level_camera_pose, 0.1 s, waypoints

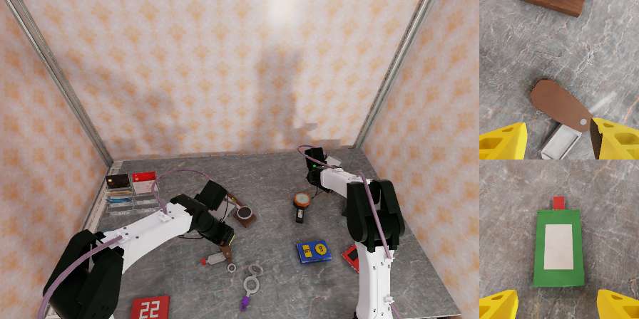R 338 755 611, 47 71 52, 74 0 -67, 56. L -68 718 356, 27 94 19, 84 -13 -53, 44. Camera 800, -1 72 69, 100 1 0
R585689403547571552574500433056 L483680339527594519584487447044

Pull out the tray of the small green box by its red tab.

R585689402547572551575499434057 L483680339527594519584487448043
